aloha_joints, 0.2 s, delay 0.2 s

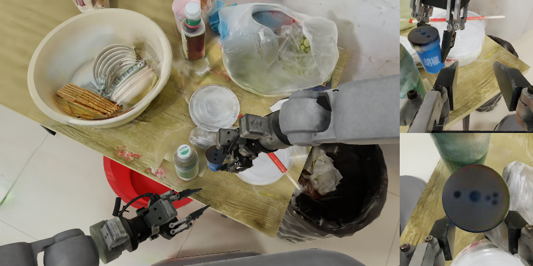R joints 54 48 -118 118 71 -13 -13, 348 -50 77, 3 50 -87, 100 -4 1, 45. L joints -6 -15 95 -136 -40 -8 -9, 246 4 138, 35 -84 -41, -92 -39 0, 39. Camera 108 23 962, 34 -4 -94, -11 -99 0
[-0.112, -0.258, 1.655, -2.377, -0.702, -0.142, -0.158, 0.45, 0.940, 0.836, -2.056, 2.054, 1.238, -0.235, -0.227, 0.51]

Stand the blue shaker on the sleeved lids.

[-0.112, -0.258, 1.655, -2.377, -0.702, -0.142, -0.158, 0.46, 0.927, 0.821, -2.031, 2.044, 1.279, -0.260, -0.205, 0.00]
